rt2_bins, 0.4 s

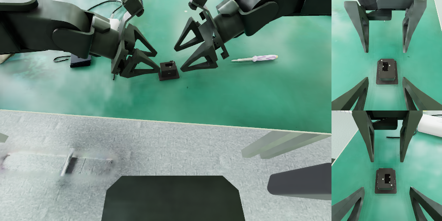R 511 -14 47, -14 79 -60, 99 17 0, 71. L 499 56 46, 14 -82 -55, -99 -17 0, 53. Base. Camera 218 25 292, 50 1 -86, 0 -100 -1

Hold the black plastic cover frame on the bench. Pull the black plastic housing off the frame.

0 128 133 123 127 128 127 74 128 122 124 128 128 127 120 128 128 128
